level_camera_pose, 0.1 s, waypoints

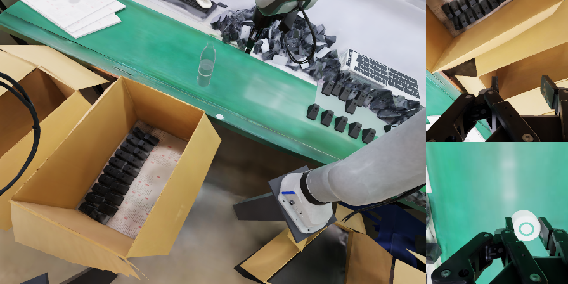R 249 533 652, 0 100 0, -43 0 -90, 33. L -346 303 164, -13 97 22, -82 3 -58, 52. Camera 715, 16 91 38, 98 -18 0
R562633413500600500457500410033 L413576291487597522418503442052

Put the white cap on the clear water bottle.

R558628412500600500457500410000 L421575295487596524418503443052
